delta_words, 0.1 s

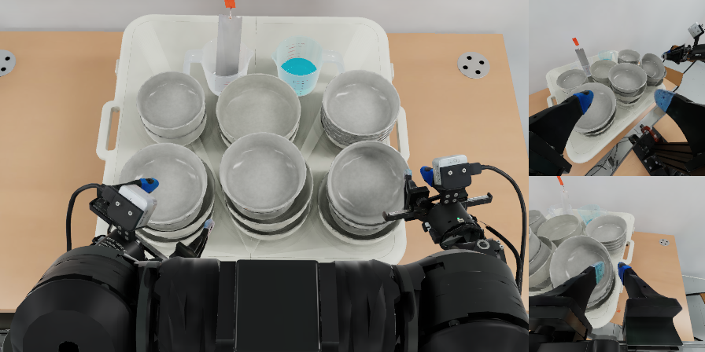R 243 840 395, -21 43 88, 98 6 21, 20. L -107 748 303, 59 33 74, 79 -4 -61, 93. Camera 981, 1 91 42, 100 -1 0

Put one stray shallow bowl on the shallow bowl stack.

R left 2 down 7 away 1 tipaway 1 tipright 1 close 1
